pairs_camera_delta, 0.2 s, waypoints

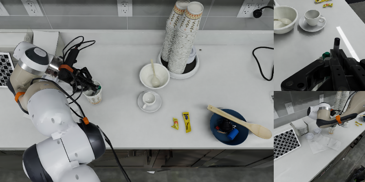R -189 -16 1047, 80 43 41, -25 87 -42, 9. Camera 1075, 1 -46 -89

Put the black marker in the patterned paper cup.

position x=-2 y=+12 z=+14 rotation rx=-1.2 ry=-1.3 rz=+0.9 grip=-9
